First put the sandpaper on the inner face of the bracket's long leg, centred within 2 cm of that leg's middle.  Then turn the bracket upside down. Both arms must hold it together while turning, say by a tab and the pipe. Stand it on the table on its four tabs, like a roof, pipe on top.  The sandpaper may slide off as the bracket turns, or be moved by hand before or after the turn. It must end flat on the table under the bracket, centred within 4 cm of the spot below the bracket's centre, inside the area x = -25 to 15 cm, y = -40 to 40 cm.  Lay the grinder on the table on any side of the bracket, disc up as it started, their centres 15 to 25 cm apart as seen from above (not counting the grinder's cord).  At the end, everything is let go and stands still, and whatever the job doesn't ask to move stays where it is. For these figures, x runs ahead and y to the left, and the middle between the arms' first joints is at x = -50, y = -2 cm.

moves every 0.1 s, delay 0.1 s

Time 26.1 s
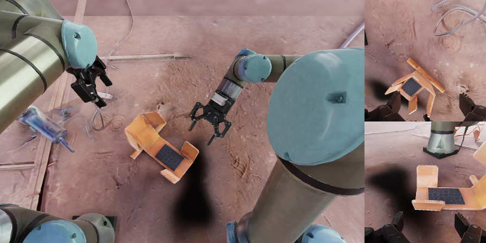C566 R514678312448553433421500561077 L446642331537588469508530595087

L515538493498520483500
L514536493498520482500
L513535492499518481500
L512534492500516481500
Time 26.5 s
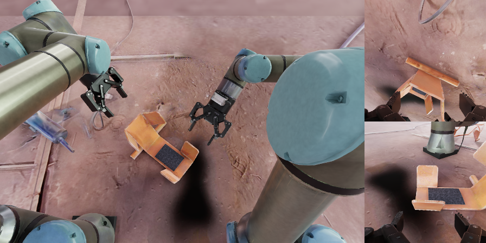C566 R514678312448553433421500561077 L452655329546578456538527588087

L511532491501514481500
L510528492501513482500
L510526492501511483500
L508523493501509484500
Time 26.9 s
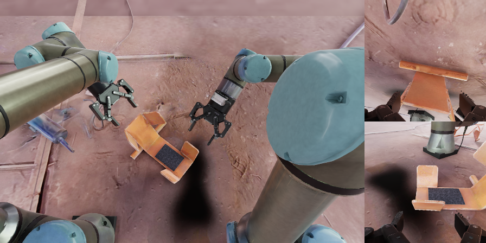C566 R514678312448553433421500561077 L456666326554567449558515580087

L507521493502507486500
L505517495502506488500
L505514496502504491500
L503510497501503493500
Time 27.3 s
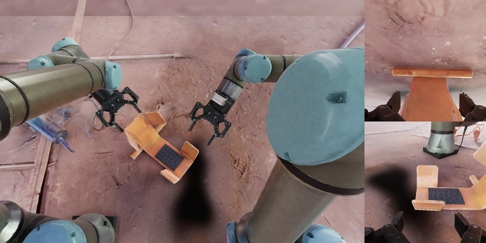C566 R514678312448553433421500561077 L458673324560559445566503575087

L502506498501502495500
L500503499
hold
hold
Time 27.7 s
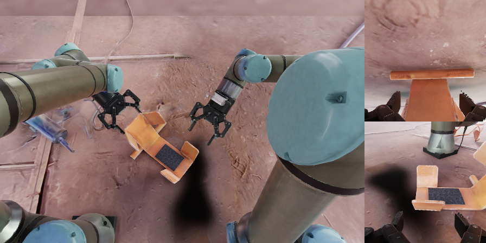C566 R514678312448553433421500561077 L459674323561557445567500574087

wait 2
R499502498 L502501498
R497504496499500501500 L504503497499500499500
R494506493 L508506494498500498500
R493507493498501502500 L509507493498500498500
R493508491498501502500 L510508492498500498500
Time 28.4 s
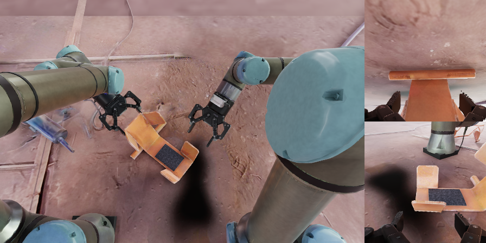C566 R512679310448551432421500561077 L461676321563554444567500575087

R493508492497501502500 L510508492498500498500
R493508491 L511508492498499498500
R492507492498501501500 L511507491498499498500
R492507491498501502500 L511507492498499498500
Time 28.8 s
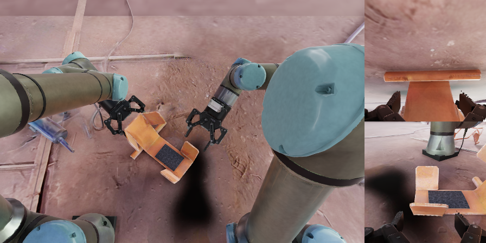C566 R510682307446549431421500562077 L464678319564552444566500575087

R492507491498501502500 L511507492498499497500
R492507490498500502500 L510507492498498497500
R492507490 L510507491498498498500
R493506491498500502500 L509506492498498498500
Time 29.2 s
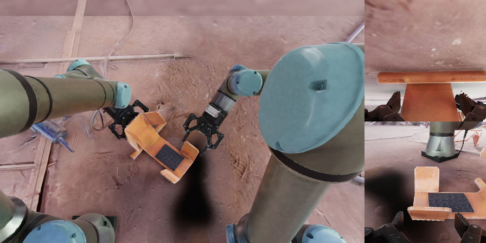C566 R507685303445545430422500562077 L468681316567548444564500577087

R494505492 L509506493
R495504494498500502500 L507504495499499498500
R495504494 L507504495499499499500
R496503496 L505503496
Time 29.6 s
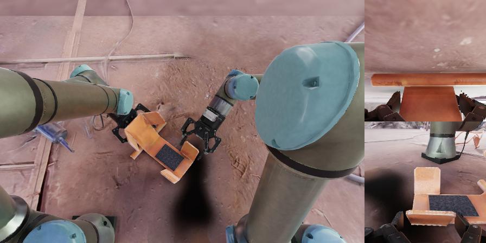C566 R505687300444543429422500562077 L471683314569545444563500578087

R496502497 L504503496499499499500
R498501498499500500460 L502501498500500499460
R499501499499500500460 L501500499500500499460
R500500500500500500460 L500500500500500500460
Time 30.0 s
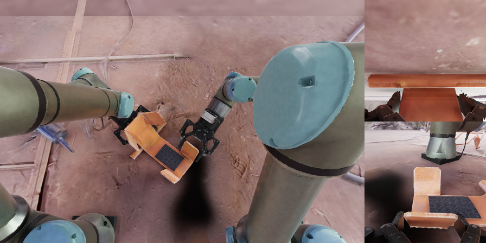C566 R504687299444542429422500562063 L471683313570545444562500578081

R500500501500500500460 L499498499500500500460
R501500501500500500460 L499499499500500500460
R501500501500500500460 L499499499500500500460
hold
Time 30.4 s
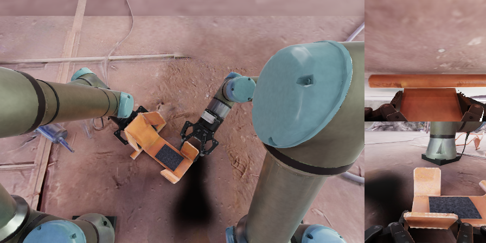C566 R504687299444542429422500562063 L471683313570544444562500578081

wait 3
R501498501 L500497499
R501496501501500500490 L500494499
R501491501502500501490 L500489499501500501490
R501488501 L500485499
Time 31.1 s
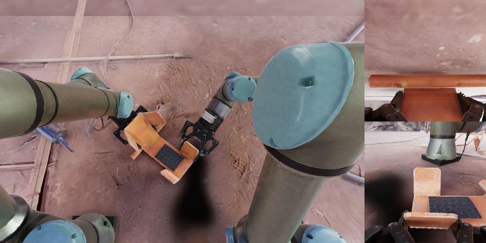C566 R504686299444542429421500562063 L471682313570545444562500578081

R501485501502501502490 L500481499502500502490
R501484500502501503490 L501480499
R502486501502500503490 L501482499
R502488500 L501486499501500501490
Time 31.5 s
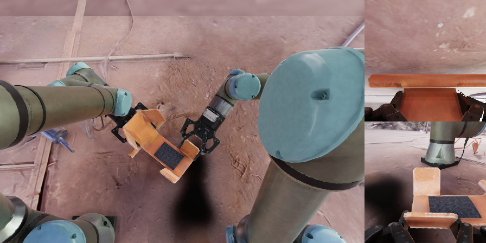C566 R504681299442542430422496562063 L471675312569547445562500579081

R501493501 L500492500
R501496501 L500496500
hold
hold
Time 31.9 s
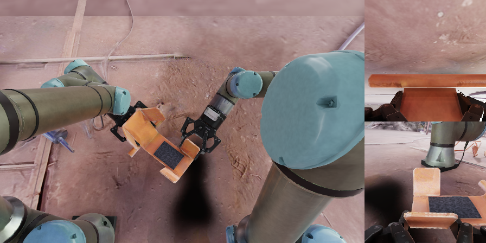C566 R504679299442542430422495562063 L471673312569548446562500579081

R501500503501501501490 L501498503500501500490
R501500506 L502498506501502501490
R500500510502501502490 L501497509
R499500511502501502490 L500497510
R498500513503501503490 L500495512501501501490
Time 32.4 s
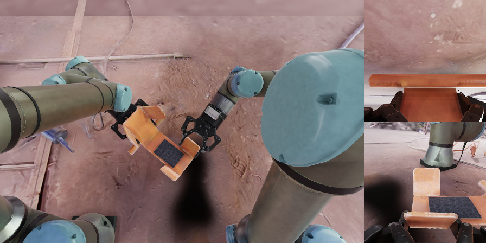C566 R504679302441542431422493563063 L472672315568549445563500578081

R498500514503502503490 L500495514502501502490
R497500515503502504490 L500495515502502502490
R497500515503502504490 L500494515502502502490
R497500516504501504490 L500494515502502502490
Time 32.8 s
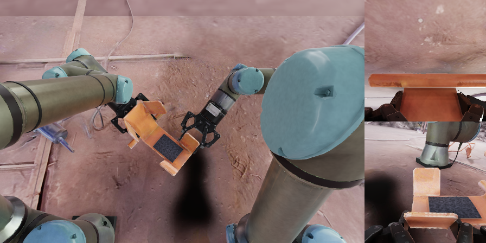C566 R503679306437542434424487564063 L471671320565551444565500576081

R498500515504501504490 L500493514502501502490
R498500515504501505490 L501493514502501503490
R498500515504502505490 L501492513502501503490
R498499515504502506490 L501491513503502503490
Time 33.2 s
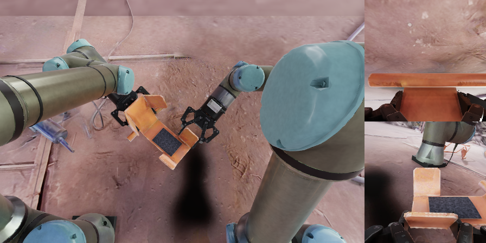C566 R502680311434541437426480564063 L471669325563555445566501575081

R497499515505502506490 L502490513503502503490
R498498514506501507490 L503488511504502503490
R499498513506501507490 L504487509504501504490
R499498509507501508490 L505486505504501504490
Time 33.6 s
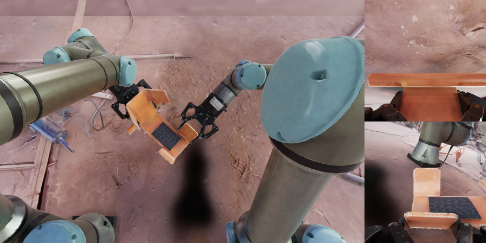C566 R502679316430540440429470563063 L472665329559560446567500574081

R500498507507501508490 L506486502504501504490
R500497504507501508490 L507485498504501504490
R501496503507500508490 L508485497504500504490
R502496501506500508490 L508486495504500504490
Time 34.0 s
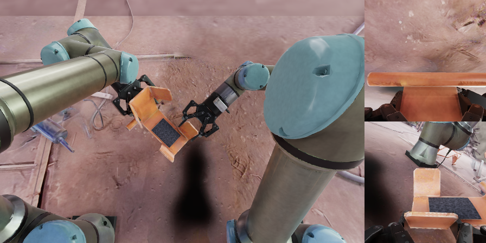C566 R502679317426537444433458561063 L474660329555565449568501574081

R502496500506500508490 L508487494504500504490
R501496500506500508490 L508487494504501504490
R501496500506500508490 L509487494504500504490
R501496500506500508490 L509488494504500504490
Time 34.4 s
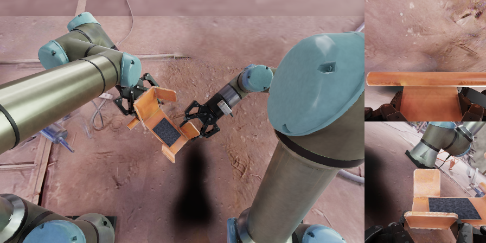C566 R502678317423534446437447557063 L476656327552570452568501574081

R501496499506500508490 L509488493504500504490
R501496500506500508490 L509489493504501504490
R501496500506500508490 L509489493504501503490
R501496500505500508490 L510489492504500503490
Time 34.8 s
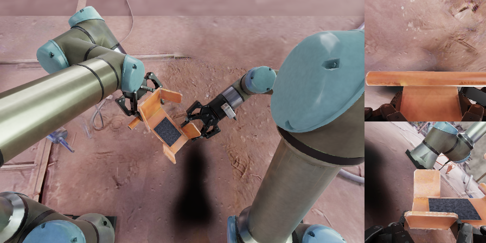C566 R503677317420530448442437552063 L479652325548575455568501574081

R501496499505500508490 L510489492504500504490
R501496500505500508490 L510489492504500504490
R501496500505500508490 L511490492504501504490
R501496500505499508490 L511491491504501503490
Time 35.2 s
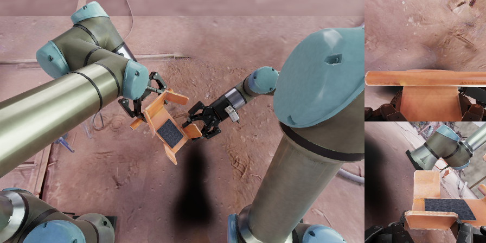C566 R504676316418526449448428547063 L482648322544580459567501574081

R501496500505499508490 L511491492504501504490
R501496501506500508490 L511491492504500503490
R501496501506500508490 L511491492504500504490
R501496501506500508490 L511491492504501503490
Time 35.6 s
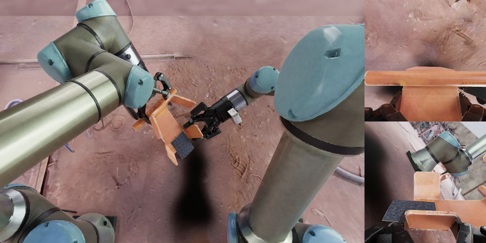C566 R505675316416521450455420541063 L486645319540584463567501574081

R501496500505499509490 L511491492504501504490
R501495502506500509490 L512491493504502504490
R501494503506500509490 L513490494504502504490
R501493505506501509490 L512490496504504504490
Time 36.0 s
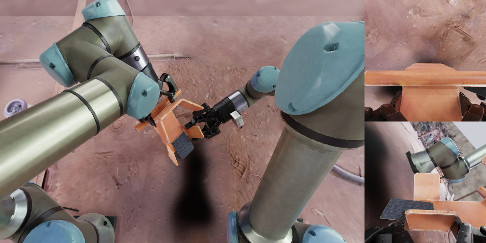C566 R505674316415516450464413534063 L490642317535587466569501573081

R501492505505500509490 L512490497504505504490
R502491506505501509490 L512490498504506504490
R501491506506501509490 L512490497504505503490
R501494504504501506490 L508493498503504502490
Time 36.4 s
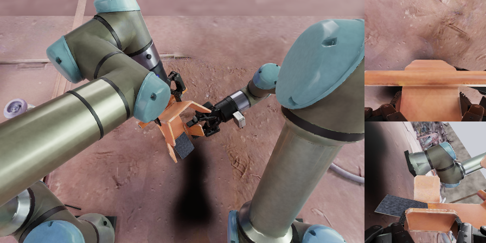C566 R506672317413510451474407527063 L494639316528591469573501568081

R500493505504501506490 L507493498503504502490
R501491506505501507490 L509491498504506503490
R501489508509501510490 L512489497505508504490
R501489507509501511490 L511490496506509505490
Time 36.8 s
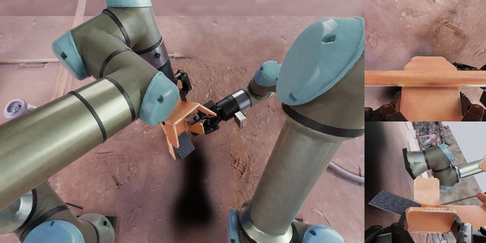C566 R506669319412505452483404520063 L497635315523593471577500563081

R501490508511501511490 L511491495507509505490
R501490508511500511490 L511492494507510505490
R500490507512500509490 L509493493507509505490
R500490505510499508490 L507493493506508504490
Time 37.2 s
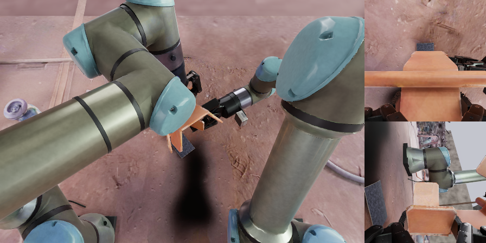C566 R507666321412500453496400506063 L500632313514596477584501554081

R500492503508500506490 L505495494505506503490
R500493503506500504490 L504496496504504502490
R500496501503500502490 L502498498502502501490
R500497501 L501498499
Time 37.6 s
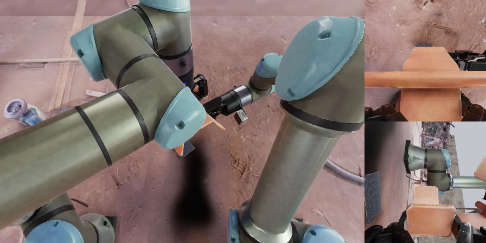C566 R507664322412499453502400498063 L501631312510598481587501549081

R500497501
R500498500
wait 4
R500499501502500501490 L501500498502502501490
R500499502505499502490 L502500496504503501490
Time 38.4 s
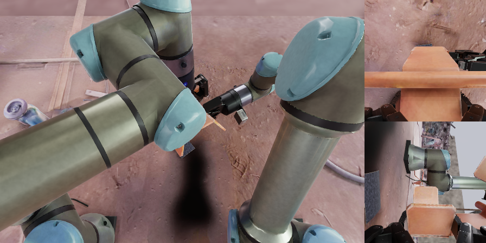C566 R507664322412499453502400497063 L502631312510598482587501549081

R499499504509499503490 L503501494506505502490
R499499505511498504490 L503502494506506502490
R499500507514498505490 L503505493507507503490
R499500508515498505490 L503506493508508504490
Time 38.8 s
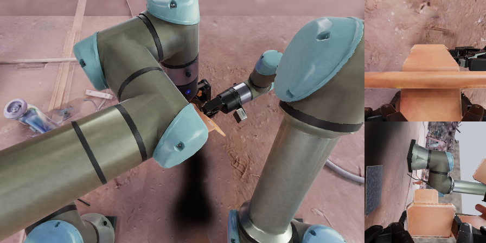C566 R507664324413501451507402484063 L502632309506599488590500543081

R498502508516498504490 L501509492510508504490
R498502508517498503490 L500510493510509504490
R498502508517498502490 L499511492509508503490
R498502508517498502490 L499511493509507503490
